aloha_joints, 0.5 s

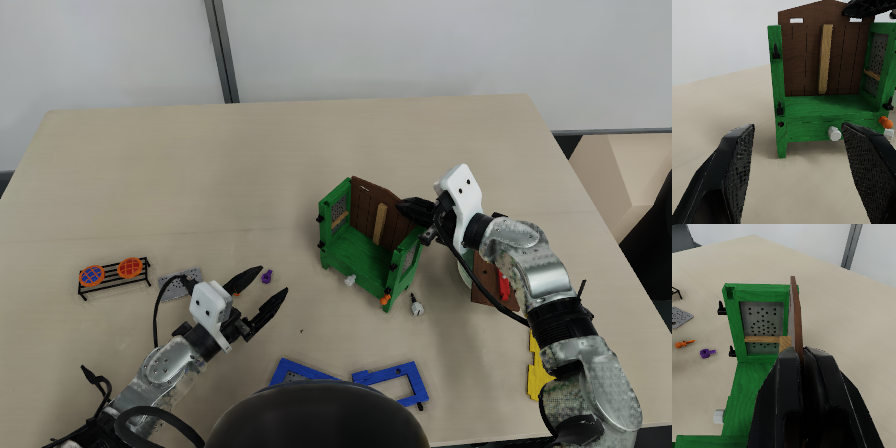R joints -66 -52 37 33 57 16 42, 441 -116 187, 63 73 -26, 76 -65 1, 4. L joints -29 55 -44 4 -55 -25 -12, 352 78 125, 72 -69 9, -69 -73 -1, 50. Camera 19 2 671, 63 -3 -78, -2 -100 2
[-0.513, 0.952, -0.776, 0.074, -0.968, -0.432, -0.207, 0.60, -1.150, -0.911, 0.653, 0.580, 0.995, 0.278, 0.738, 0.05]

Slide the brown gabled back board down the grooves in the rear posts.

[-0.513, 0.952, -0.776, 0.074, -0.968, -0.432, -0.207, 0.61, -1.148, -0.913, 0.653, 0.579, 0.994, 0.269, 0.739, 0.32]
